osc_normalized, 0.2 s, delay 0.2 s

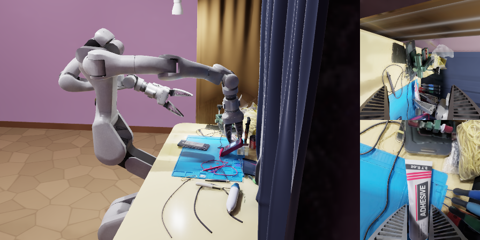R 621 68 30, 13 13 -98, 96 23 15, 41. L 360 250 148, 92 -3 -38, 38 -1 93, 119. Camera 530 -1766 802, -10 93 -34, 99 10 0

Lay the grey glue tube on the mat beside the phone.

[0.000, 0.001, -0.014, 0.000, 0.000, 0.000, 0.40, 0.000, 0.000, 0.000, 0.000, 0.000, 0.000, -0.99]
